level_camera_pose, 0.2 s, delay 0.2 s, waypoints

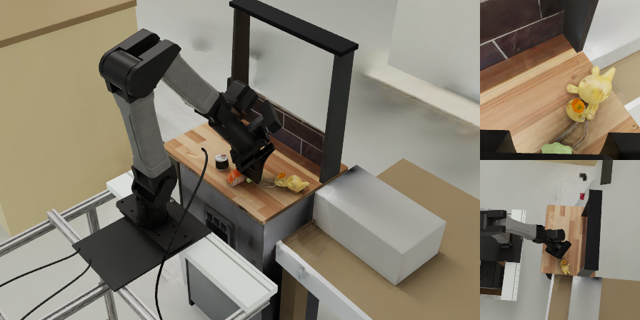R 35 910 1114, 62 78 10, 17 -1 -99, 31. Camera 927, 0 61 79, 100 0 0
R509727529562578510517499401031

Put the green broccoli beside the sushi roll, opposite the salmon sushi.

R500713532563577509516499401000
